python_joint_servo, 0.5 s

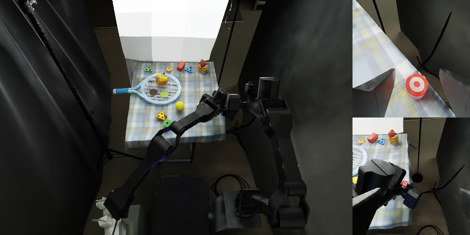R joints -1 70 74 -45 -1 1, 352 -253 283, 76 1 -65, -2 -100 -3, 86. L joints -45 151 127 -17 -7 -6, 495 -217 43, 62 -45 -64, -58 -81 0, 53. Camera -132 23 927, 53 0 -85, -1 -100 0
right.servo_j([-0.017, 1.220, 1.294, -0.777, -0.019, 0.025])
right.gripper.move(0.086)
left.servo_j([-0.790, 2.634, 2.222, -0.291, -0.125, -0.109])
left.gripper.move(0.053)

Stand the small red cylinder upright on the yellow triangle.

left.servo_j([-0.788, 2.649, 2.204, -0.260, -0.123, -0.107])
left.gripper.move(0.051)
